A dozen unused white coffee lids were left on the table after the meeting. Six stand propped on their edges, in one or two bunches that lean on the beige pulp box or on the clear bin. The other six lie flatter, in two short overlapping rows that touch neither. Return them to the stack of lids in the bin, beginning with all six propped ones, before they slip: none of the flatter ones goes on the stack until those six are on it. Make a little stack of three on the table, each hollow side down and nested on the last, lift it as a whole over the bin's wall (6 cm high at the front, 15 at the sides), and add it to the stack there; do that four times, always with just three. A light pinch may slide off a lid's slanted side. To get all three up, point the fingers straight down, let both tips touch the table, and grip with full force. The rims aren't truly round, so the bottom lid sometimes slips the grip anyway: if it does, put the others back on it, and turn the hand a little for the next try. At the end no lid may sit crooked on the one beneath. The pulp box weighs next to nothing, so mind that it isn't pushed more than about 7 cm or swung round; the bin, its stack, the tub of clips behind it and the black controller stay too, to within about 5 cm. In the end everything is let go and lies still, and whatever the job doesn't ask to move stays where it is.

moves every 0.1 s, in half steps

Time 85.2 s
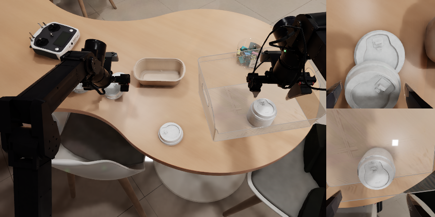C556 R569648357499600506600501492087 L443675391511591539599494488087

L502516504
L499510502498500499479
L500510500498500499479
L501512498498500499486
L500512500497500500487
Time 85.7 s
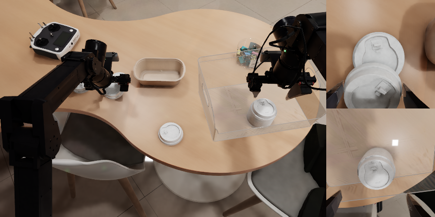C556 R569648357499600506600501492087 L444675392511591540599493488080

L498498496497498500487
L498484490
L497466487
L497446485
L500440490
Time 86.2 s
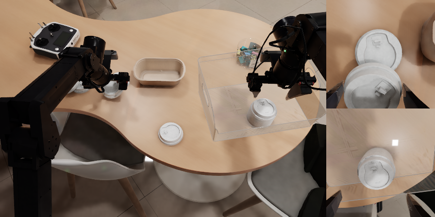C556 R569648357499600506600501492087 L443670390511592538599493488080

L504446493
L501472493
L497486495
L498490499
L498490499
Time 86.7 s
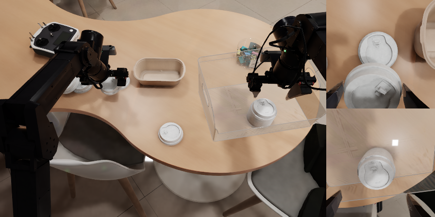C556 R569648357499600506600501492087 L443666390511592538599493488080

L497490500
L497492500
L498492499
L500494500
hold
hold
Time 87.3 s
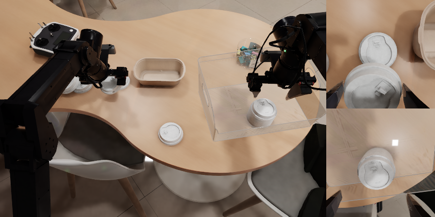C556 R569648357499600506600501492087 L443665389511592538599493489080

hold
L516500487499500502490
L530502473496500502490
L549502460494502501490
L554504453494500501490
L554504453493500502490
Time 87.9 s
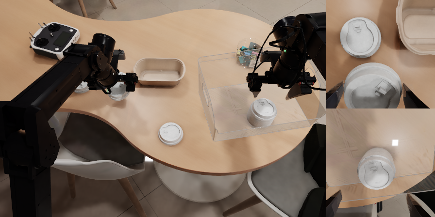C556 R569648357499600506600501492087 L453665381510593535599494488080

L552502455493498502490
L551504451490498502490
L550506448489498504490
L550508448489498504490
L550508448489498504490
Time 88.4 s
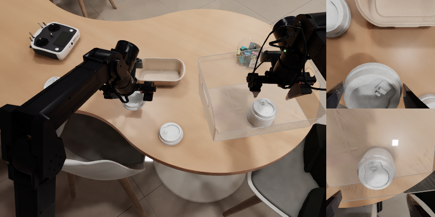C556 R569648357499600506600501492087 L466665370509595529599495488080

L550506448489498504490
L549506447489498504490
L549506447489498504490
L550506448492498504490
L549504450492498504490
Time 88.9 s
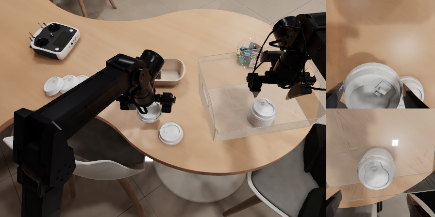C556 R569648357499600506600501492087 L480665358507597522599496488080

L548504451492498504490
L527504467492498504490
L522506474495498503490
L522510474493498505490
L522512474493498505490
